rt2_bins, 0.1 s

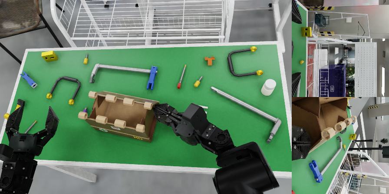R 462 -74 132, 52 79 -34, 84 -55 0, 0. L 455 299 188, 100 2 -2, 2 -100 0, 94. Camera 157 -198 915, 40 19 -90, 10 -98 -16

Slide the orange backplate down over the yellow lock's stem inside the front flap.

0 133 129 128 128 128 128 255 128 128 128 128 128 128 0
